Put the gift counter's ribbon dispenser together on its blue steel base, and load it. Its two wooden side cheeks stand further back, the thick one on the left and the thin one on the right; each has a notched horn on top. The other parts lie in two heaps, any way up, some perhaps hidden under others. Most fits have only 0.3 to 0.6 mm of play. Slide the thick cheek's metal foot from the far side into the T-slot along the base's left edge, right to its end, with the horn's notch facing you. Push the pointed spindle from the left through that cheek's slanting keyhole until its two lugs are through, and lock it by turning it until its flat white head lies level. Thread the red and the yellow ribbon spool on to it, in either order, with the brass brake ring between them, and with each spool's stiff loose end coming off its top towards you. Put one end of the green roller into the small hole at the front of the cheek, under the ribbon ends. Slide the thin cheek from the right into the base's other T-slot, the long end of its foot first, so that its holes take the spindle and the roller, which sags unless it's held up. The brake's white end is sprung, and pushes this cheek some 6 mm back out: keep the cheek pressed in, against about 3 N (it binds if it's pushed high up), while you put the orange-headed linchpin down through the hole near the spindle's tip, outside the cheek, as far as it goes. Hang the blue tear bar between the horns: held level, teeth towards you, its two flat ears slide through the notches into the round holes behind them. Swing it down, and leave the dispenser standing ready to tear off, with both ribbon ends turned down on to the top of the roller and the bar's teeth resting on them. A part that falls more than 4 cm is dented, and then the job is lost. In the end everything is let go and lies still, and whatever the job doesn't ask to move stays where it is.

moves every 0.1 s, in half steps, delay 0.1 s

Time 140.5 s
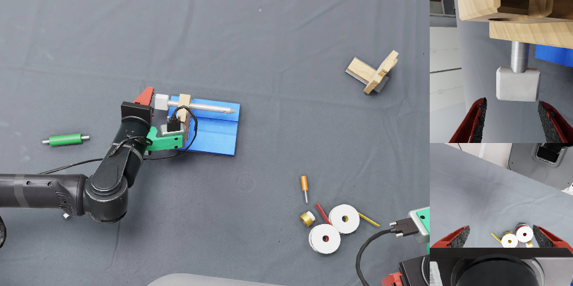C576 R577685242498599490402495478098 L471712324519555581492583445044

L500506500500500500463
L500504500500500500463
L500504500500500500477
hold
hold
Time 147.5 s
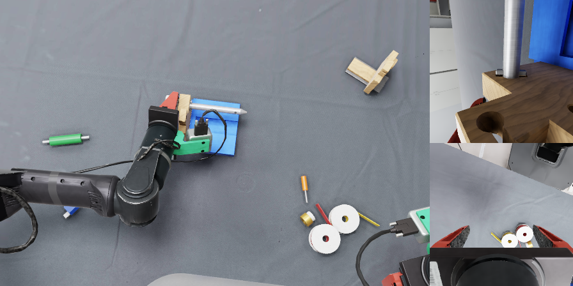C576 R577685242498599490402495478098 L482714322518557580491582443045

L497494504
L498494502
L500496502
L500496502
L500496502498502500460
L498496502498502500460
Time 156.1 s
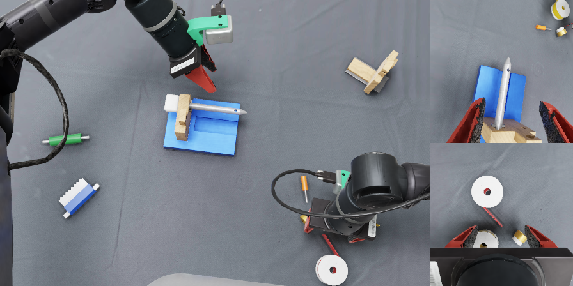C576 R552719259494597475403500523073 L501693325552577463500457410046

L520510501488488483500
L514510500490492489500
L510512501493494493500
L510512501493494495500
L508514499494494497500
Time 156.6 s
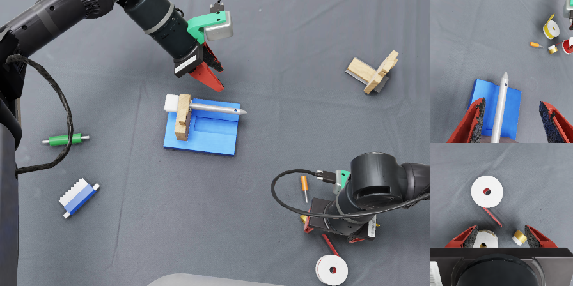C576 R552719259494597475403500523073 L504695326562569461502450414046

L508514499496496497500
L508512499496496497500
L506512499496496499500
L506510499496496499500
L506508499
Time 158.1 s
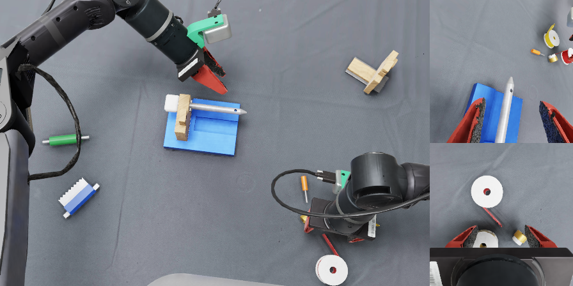C576 R552719259494597475403500523073 L506700326567563461506443418046

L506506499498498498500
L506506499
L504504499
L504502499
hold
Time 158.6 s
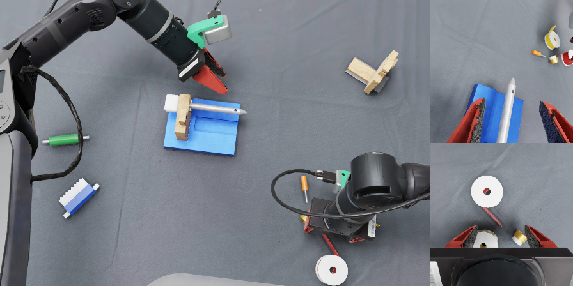C576 R552719259494597475403500523073 L506701326567563461507442419046

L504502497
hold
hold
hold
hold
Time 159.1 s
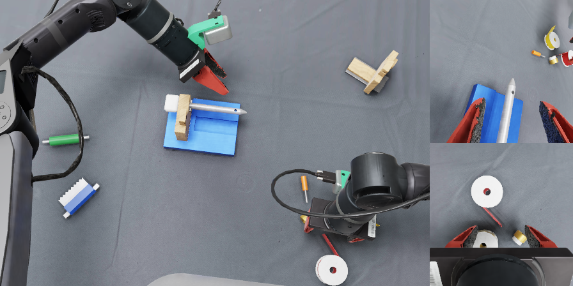C576 R552719259494597475403500523073 L506701326568563461507442419046

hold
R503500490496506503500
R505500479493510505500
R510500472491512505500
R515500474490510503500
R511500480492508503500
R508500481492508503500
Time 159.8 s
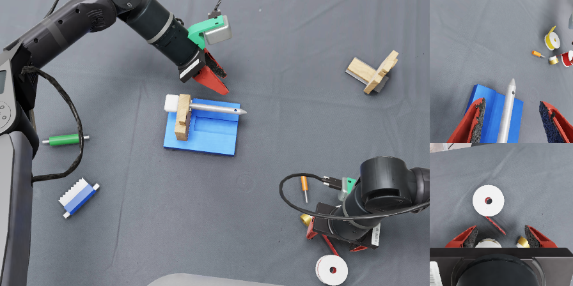C576 R553719256489595471405498530073 L506701326568562461507442419046

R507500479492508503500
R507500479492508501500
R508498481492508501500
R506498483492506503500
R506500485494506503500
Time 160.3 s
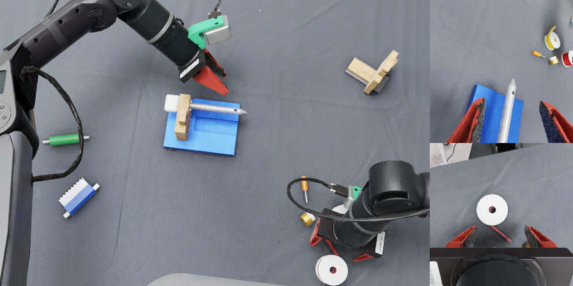C576 R554719252485593466407498536073 L506701326568562461507442419046

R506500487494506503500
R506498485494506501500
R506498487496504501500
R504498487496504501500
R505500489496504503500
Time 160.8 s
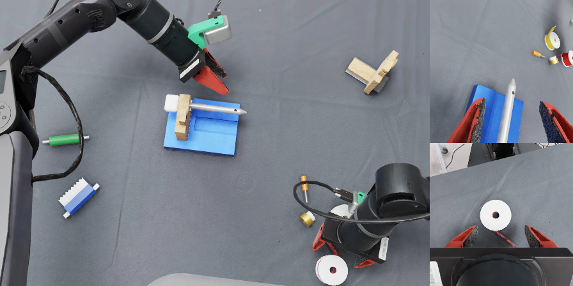C576 R555719249483592464408498540073 L506701326568562461507442419046

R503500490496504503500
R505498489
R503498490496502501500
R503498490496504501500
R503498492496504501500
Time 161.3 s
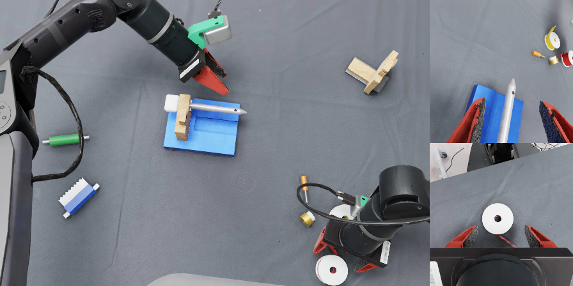C576 R555719248481591462409498542073 L506701326568562461507442419046

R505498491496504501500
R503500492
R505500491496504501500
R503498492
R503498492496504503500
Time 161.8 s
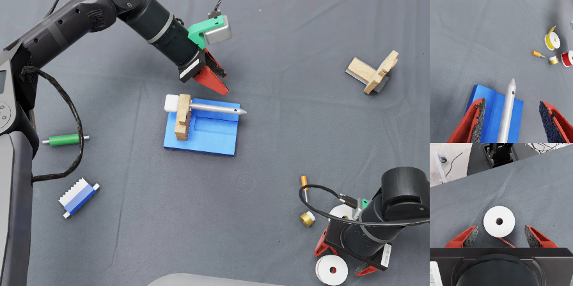C576 R555719247480590461410499545073 L506701326568562461507442419046

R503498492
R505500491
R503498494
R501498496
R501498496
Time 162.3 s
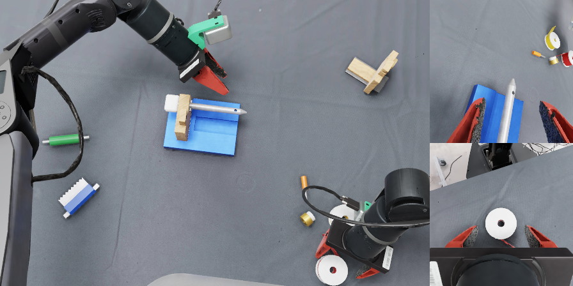C576 R556719246478589460411499546073 L506701326568562461507442419046

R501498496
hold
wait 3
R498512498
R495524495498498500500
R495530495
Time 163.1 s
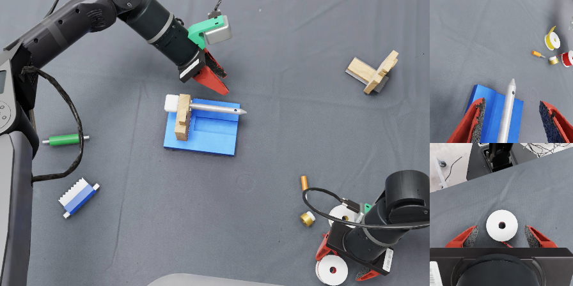C576 R556720244478589459411499546073 L506701326568562461507442419046

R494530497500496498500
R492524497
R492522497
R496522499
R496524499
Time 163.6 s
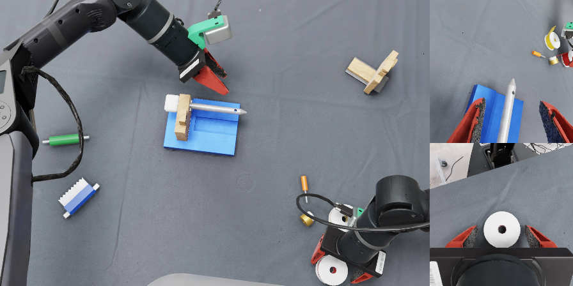C576 R555726243479588458411500545073 L506701326568562461507442419046

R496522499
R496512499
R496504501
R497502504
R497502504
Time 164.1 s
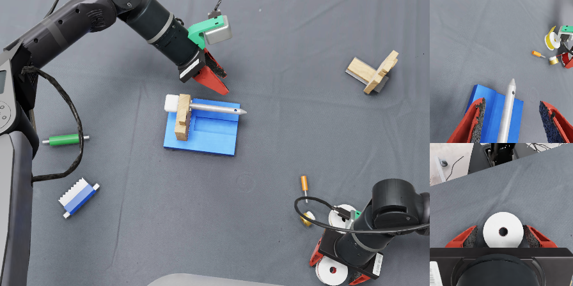C576 R555729242479588458411500545073 L506701326568562461507442419046

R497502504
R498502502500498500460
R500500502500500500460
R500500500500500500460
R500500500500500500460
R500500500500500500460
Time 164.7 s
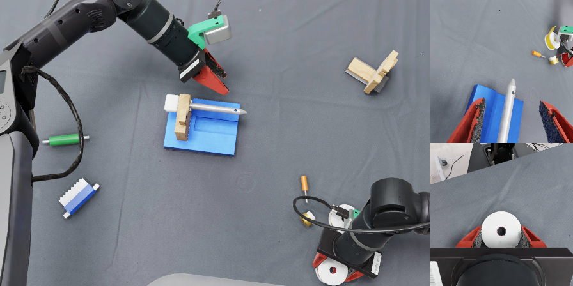C576 R554729243479589458410500544054 L506701326568562461507442419046

R500500500500500500460
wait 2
R502488500
R502476502
R502468502
R506466503
R506466501
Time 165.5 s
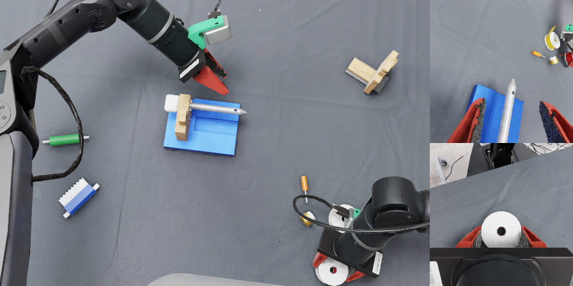C576 R554726243479588458410499544054 L506701326568562461507442419046

R506476501
R504488501
R504496499
R504496499
R504496499
R502496500
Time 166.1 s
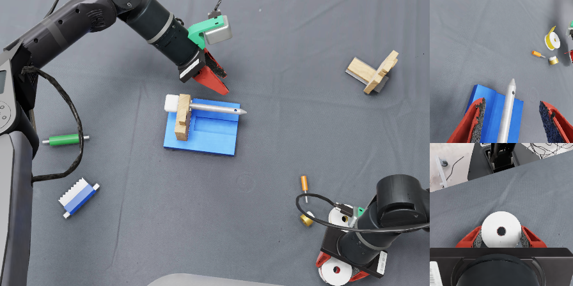C576 R554722243479589459410499544054 L506701326568562461507442419046

hold
hold
R495496509501494506490
R489494520504486514490
R484494530504484518490
R487496524504490512490
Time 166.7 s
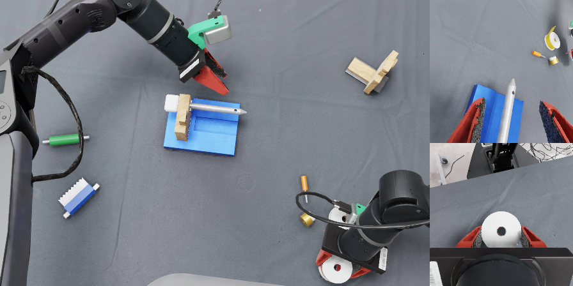C576 R554721245477588458408494538054 L506701326568562461507442419046

R485496524504490512490
R483494524504486518490
R484494530507486519490
R489496520506492511490
R489496522506492511490
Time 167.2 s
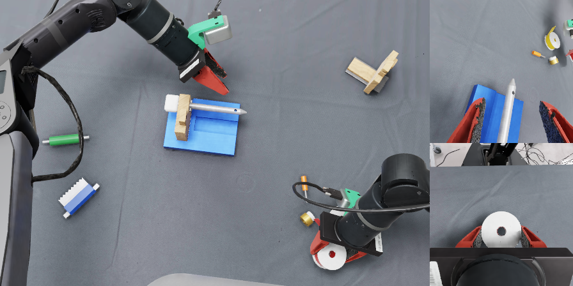C576 R551720250471586458406481527054 L506701326568562461507442419046

R485494524506486515490
R482494531506486517490
R485496522506492511490
R487496522506492511490
R485494524508486517490
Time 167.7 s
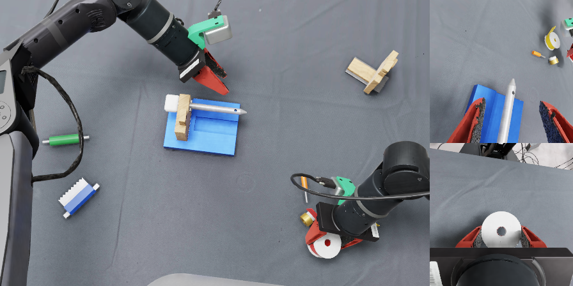C576 R549718255465584459406469517054 L506701326568562461507442419046

R484492530509486519490
R487496520506492511490
R487496522506494511490
R485494524508488517490
R484494530511488519490
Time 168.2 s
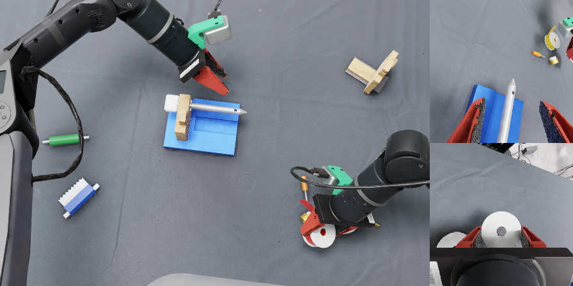C576 R546717260458582460410456504054 L506701326568562461507442419046

R487496522508494511490
R487496522508494511490
R485494526510488517490
R484492530513488518490
R487494520508494511490
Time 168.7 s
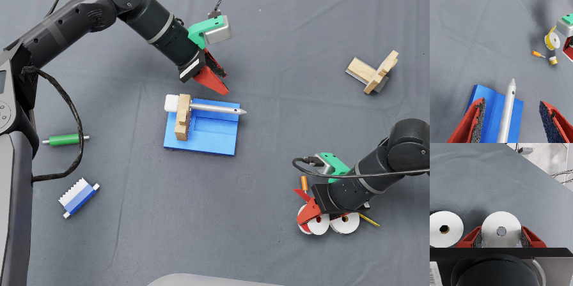C576 R544715266451579463417445492054 L506701326568562461507442419046

R487496520508494511490
R485496526510490515490
R482494533512490517490
R487496522510494511490
R487496520510494513490
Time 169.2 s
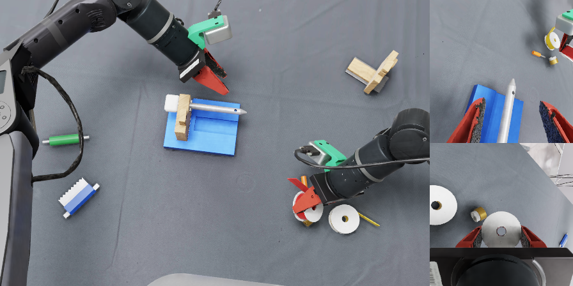C576 R542714271445576465425437481054 L506701326568562461507442419046

R485496524512490517490
R484498530514490516490
R487498522510494511490
R485496522510496511490
R483496526514492514490
